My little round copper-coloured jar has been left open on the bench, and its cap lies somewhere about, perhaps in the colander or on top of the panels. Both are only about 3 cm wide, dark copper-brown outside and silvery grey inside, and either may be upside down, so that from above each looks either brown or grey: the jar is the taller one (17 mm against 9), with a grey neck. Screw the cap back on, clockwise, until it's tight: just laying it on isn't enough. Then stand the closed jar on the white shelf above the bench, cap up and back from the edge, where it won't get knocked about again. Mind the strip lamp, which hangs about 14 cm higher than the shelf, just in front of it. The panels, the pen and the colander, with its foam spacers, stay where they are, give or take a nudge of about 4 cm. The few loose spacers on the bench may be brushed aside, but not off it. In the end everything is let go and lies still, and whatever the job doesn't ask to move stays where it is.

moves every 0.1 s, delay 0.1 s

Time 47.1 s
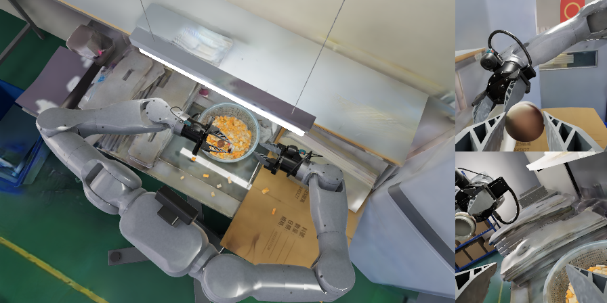C572 R524771340414513550549549572054e568737237 L503759334591510459458509410030e369740344

R479525515498496493500e499500526
R468536521497493489500e496498539
R461546524497490485500e492496550
R457552525498488481500e487493558
R457555523499486478500e481490562
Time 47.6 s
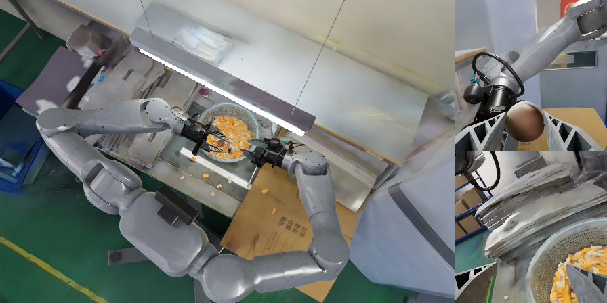C572 R512789348414531541551543574054e566736252 L503759334591510459458509409030e369740344

R460555521500485476500e475487562
R466554520502484474500e469485560
R474548518504484473500e464484555
R481540518506484474500e463483548
R488531518507485476500e463485540
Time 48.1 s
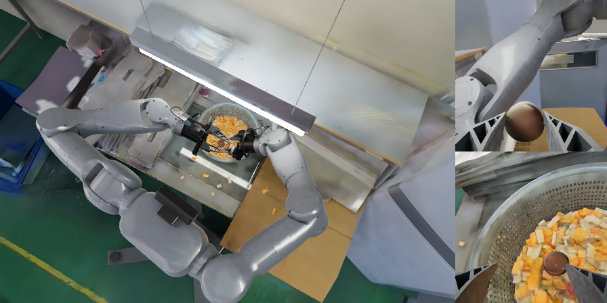C572 R498816358428566522545519587054e553730280 L503759334591510459458509409030e369740344

R492523517507487479500e466487532
R495515514505490485500e473490523
R496508509503493491500e483495514
R498503504502497496500e493498505
hold
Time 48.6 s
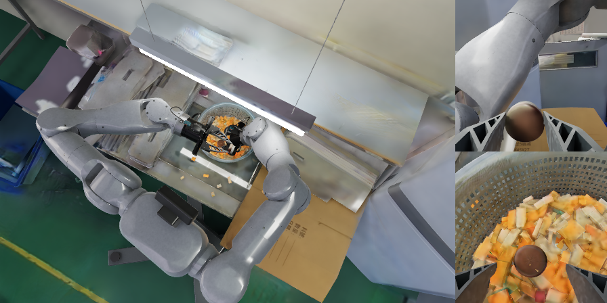C572 R495825364445582518532501595054e540725292 L503759334591510459458509409030e369740344

hold
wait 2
R499502500
R499503500
R499504500
R498505500
